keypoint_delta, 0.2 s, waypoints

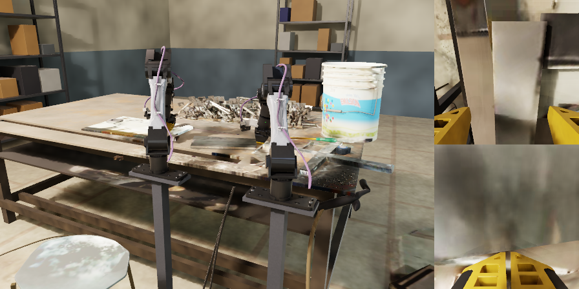R 186 437 1421, -15 95 26, 12 -25 96, 0. L -255 417 1504, -15 99 6, 48 3 87, 63. Camera 454, 0 30 95, 100 0 0

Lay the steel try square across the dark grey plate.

R502503500502500502502500502 L500507504498498499501501508
